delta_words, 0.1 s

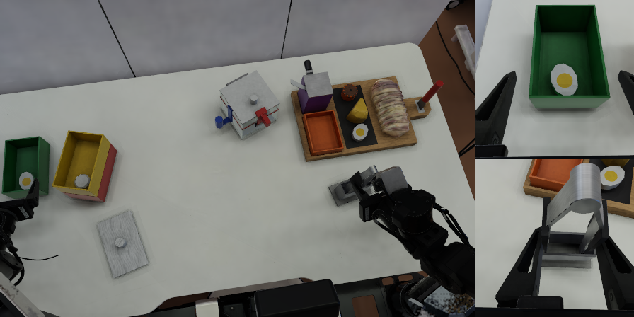R 275 807 228, -29 55 78, 93 -4 37, 46. L -500 839 224, -13 45 88, 99 1 15, 96. Camera 922, 0 95 33, 100 0 0

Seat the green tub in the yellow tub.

R right 0 close 3 L right 2 down 1 tipaway 0 open 1
